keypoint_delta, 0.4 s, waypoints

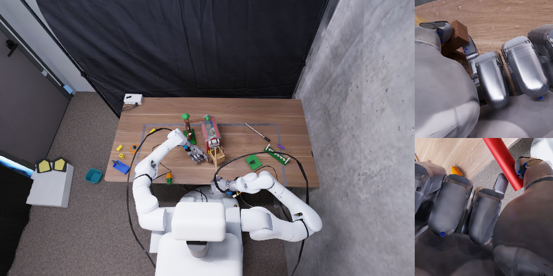R 36 1274 328, -5 86 50, 100 7 -1, 13, tips -52 -151 231, -51 -173 232, -28 -145 135, -6 -146 132, 13 -153 122. L -18 1372 528, 62 4 -78, -7 100 -1, 14, tips -65 156 214, -67 179 216, -37 152 123, -16 154 122, 3 162 113. Camera 1455, -2 89 46, 100 2 0

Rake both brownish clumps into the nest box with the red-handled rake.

R498500501508499501493498501t500500500i500499500 L494497508502491502501518501i500500500r500500500
